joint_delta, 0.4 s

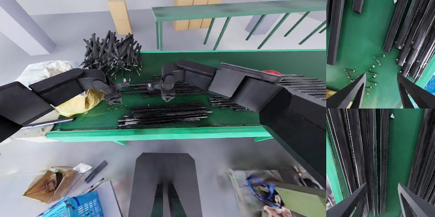R joints -63 12 81 -71 -60 37 82, 558 8 117, 0 2 -100, 99 10 0, 53. L joints 50 -52 -65 84 60 -37 -68, 541 289 108, 7 -15 -99, -92 -40 0, 54. Torso joints 46. Base. Camera 218 26 554, 51 0 -86, 1 -100 0

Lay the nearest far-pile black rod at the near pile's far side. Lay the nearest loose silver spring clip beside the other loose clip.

R500505501500501500500502 L500500500509500500500501
